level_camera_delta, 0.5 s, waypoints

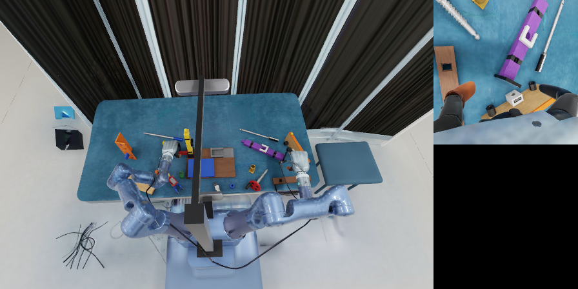R 368 1097 502, -26 86 44, -4 -46 89, 80, tips 0 84 131, -8 152 137, -13 79 74, -29 85 66, -47 88 59. L -230 1229 607, 48 88 3, -6 0 100, 16, tips -3 104 109, 14 122 132, 23 76 91, 36 82 76, 55 87 71. Camera 1265, -1 88 48, 100 1 0

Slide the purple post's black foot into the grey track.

R482531548478525484477t501507494i500490500 L488458496499499499521t501498504i500508502
